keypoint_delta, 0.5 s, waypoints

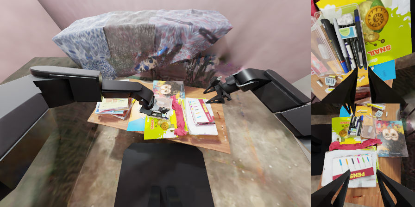R 267 405 276, -58 81 4, 8 0 100, 63. L -53 505 236, 3 100 -1, -38 0 -92, 25. Base. Camera 572, -3 86 51, 100 4 0

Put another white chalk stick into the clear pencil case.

R500500500500500505499500496 L441513491479499505508500498 B500500500
